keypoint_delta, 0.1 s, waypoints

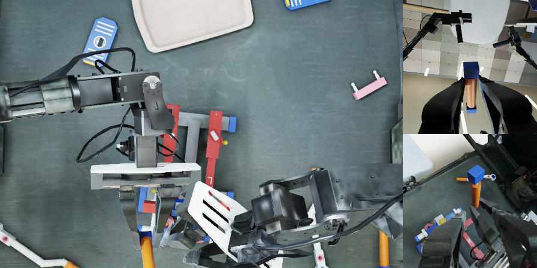R -20 566 -128, -69 61 -38, -69 -39 61, 32. L -67 633 -130, 0 16 -99, 98 19 3, 14. Camera 871, 2 100 3, 100 -2 0

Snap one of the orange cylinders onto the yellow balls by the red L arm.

R501500499495498503502502498 L498495500488498499516504500
